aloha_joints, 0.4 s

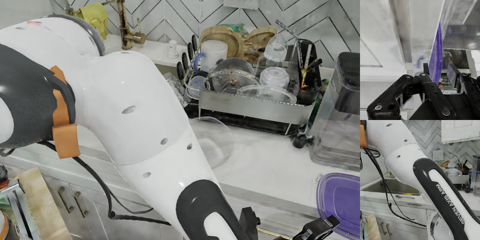R joints -30 36 -18 -119 142 104 -66, 595 -430 248, 99 -13 -1, 1 0 100, 36. Camera 171 -470 813, 44 59 -67, 80 -60 0
[-0.522, 0.632, -0.319, -2.079, 2.485, 1.808, -1.149, 0.41]

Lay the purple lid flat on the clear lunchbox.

[-0.532, 0.635, -0.312, -2.074, 2.483, 1.807, -1.147, 0.41]
